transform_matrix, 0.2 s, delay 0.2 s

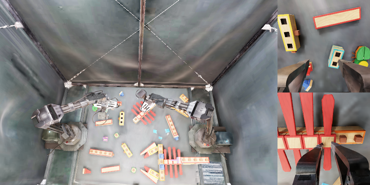R 212 -74 60, 5 5 -100, 69 -72 0, 12. L 183 219 109, -1 -2 -100, 7 100 -2, 56. Camera -220 17 1235, 43 -1 -90, 2 -100 2
right matrix: 0.720 0.693 0.047 0.212 0.691 -0.721 0.049 -0.074 0.068 -0.003 -0.998 0.060; gripper: 0.012
left matrix: -0.998 0.066 -0.007 0.183 0.066 0.998 -0.018 0.219 0.005 -0.019 -1.000 0.109; gripper: 0.056

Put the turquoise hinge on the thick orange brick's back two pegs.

right matrix: 0.720 0.693 0.038 0.211 0.692 -0.721 0.032 -0.077 0.050 0.004 -0.999 0.052; gripper: 0.011
left matrix: -0.971 0.238 -0.005 0.199 0.238 0.971 0.002 0.251 0.006 0.001 -1.000 0.096; gripper: 0.058
